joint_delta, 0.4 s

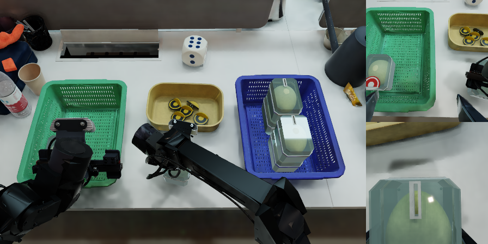R joints 52 127 110 -62 23 64, 349 23 75, 38 -12 -92, -25 -97 2, 78. L joints -34 58 66 -54 -26 -24, 278 215 263, 74 1 -68, 2 -100 0, 88. Camera -1 4 872, 51 1 -86, 2 -100 0

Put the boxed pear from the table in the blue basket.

R501494507490502498485 L500500500500500500501
